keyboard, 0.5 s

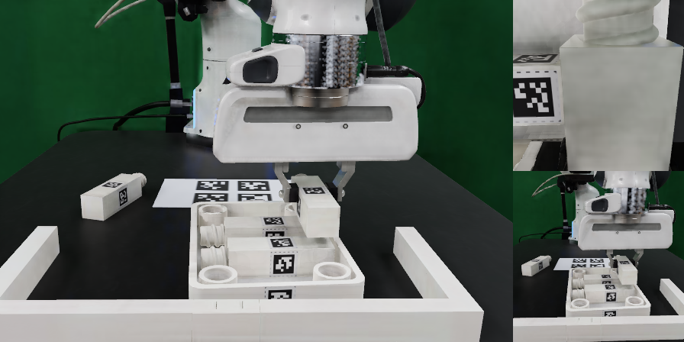R 60 167 509, 1 100 0, 100 -1 9, 30. Camera 239, 1 28 96, 100 -2 0

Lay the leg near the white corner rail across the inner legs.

> f3 x15
